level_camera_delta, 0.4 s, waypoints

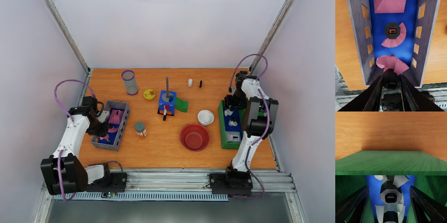R 355 892 541, 0 100 1, 100 0 -7, 60. L -338 838 370, -1 99 11, 98 3 -17, 27. Camera 966, -1 86 51, 100 1 0

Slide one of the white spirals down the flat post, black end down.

R502499499500500500499 L500499501500500500493
